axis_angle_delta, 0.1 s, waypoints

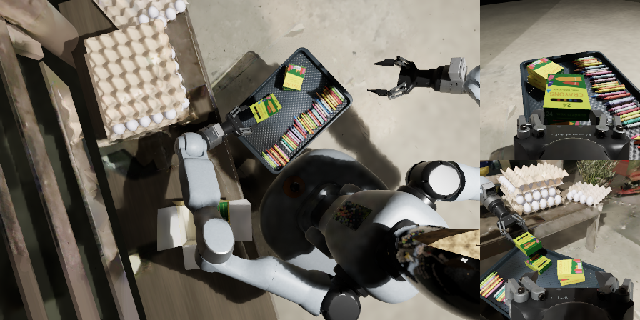R 279 -391 245, 74 35 -57, 41 -91 -2, 85. L 507 -104 48, -28 -82 -50, -92 37 -9, 66. Camera 404 111 1242, 3 -4 -100, -78 -63 0

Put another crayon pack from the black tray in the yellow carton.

right position: 0.0 0.0 0.0; rotation: -0.86 0.21 0.46 0.2; gripper: 8.6
left position: -2.0 7.9 6.9; rotation: 0.77 -0.63 -0.04 15.3; gripper: 5.0
